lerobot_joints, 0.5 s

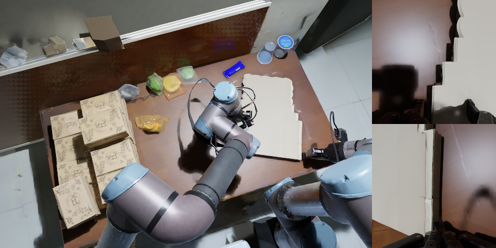R joints 13 -89 140 -112 -69 123, 272 -468 21, 23 53 -82, -33 -75 -58, 0. L joints 36 -48 83 -135 -105 150, 496 -252 22, -12 -28 -95, -39 -87 30, 64. Camera 215 66 1146, 28 -9 -95, -30 -96 0
{"right_j1.pos": 13.3, "right_j2.pos": -89.0, "right_j3.pos": 140.0, "right_j4.pos": -112.4, "right_j5.pos": -69.3, "right_j6.pos": 122.9, "right_grip.pos": 0, "left_j1.pos": 36.4, "left_j2.pos": -48.3, "left_j3.pos": 83.4, "left_j4.pos": -134.6, "left_j5.pos": -104.8, "left_j6.pos": 149.9, "left_grip.pos": 73}

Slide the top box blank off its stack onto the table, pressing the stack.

{"right_j1.pos": 13.3, "right_j2.pos": -89.0, "right_j3.pos": 140.0, "right_j4.pos": -112.4, "right_j5.pos": -69.3, "right_j6.pos": 122.9, "right_grip.pos": 0, "left_j1.pos": 37.5, "left_j2.pos": -48.8, "left_j3.pos": 84.3, "left_j4.pos": -134.4, "left_j5.pos": -104.8, "left_j6.pos": 151.0, "left_grip.pos": 73}
